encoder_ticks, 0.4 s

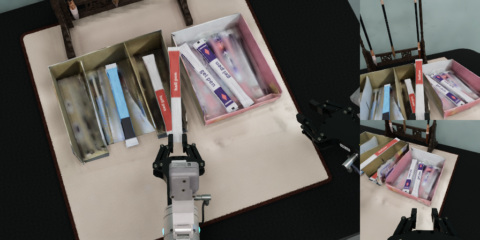R joints 25 89 -68 -119 69 -10 -10, 419 -261 122, 78 41 -47, 47 -88 1, 28. L joints -14 21 64 -105 -33 16 52, 441 -23 100, 93 -23 -30, -25 -97 -2, 17. Camera 179 49 1000, 31 -9 -95, -28 -96 0
2332,3058,1278,698,2836,1929,1934,28,1886,2282,2781,856,1670,2230,2635,17

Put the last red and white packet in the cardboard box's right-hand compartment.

2332,3058,1278,698,2836,1929,1934,28,1896,2222,2768,909,1691,2216,2674,12
